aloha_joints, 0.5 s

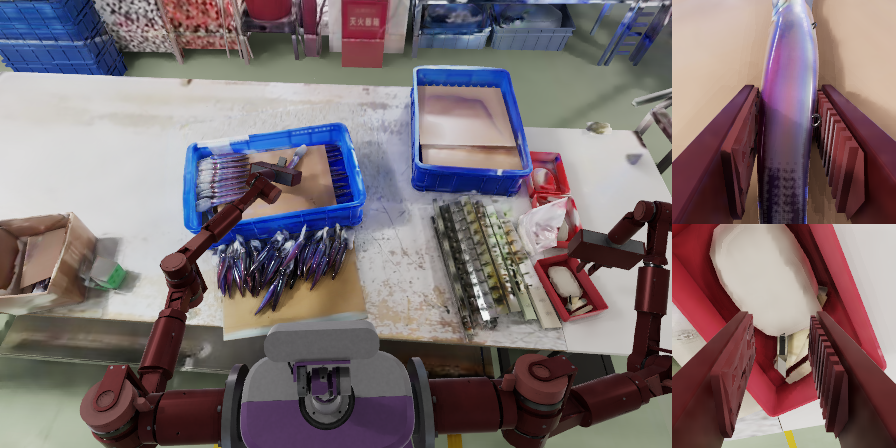R joints 154 -16 -122 -68 69 117 4, 412 -769 122, 0 -1 -100, -33 -94 1, 24. L joints 13 90 -2 -31 -66 32 -20, 897 140 82, 71 -27 -65, -36 -93 -1, 22. Camera -144 -26 1221, 57 0 -82, -3 -100 -2
[0.220, 1.564, -0.029, -0.544, -1.161, 0.551, -0.345, 0.24, 2.689, -0.272, -2.133, -1.189, 1.210, 2.038, 0.074, 0.26]

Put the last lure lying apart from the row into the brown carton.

[0.193, 1.516, -0.029, -0.647, -1.113, 0.595, -0.422, 0.00, 2.689, -0.272, -2.133, -1.189, 1.210, 2.038, 0.074, 0.26]
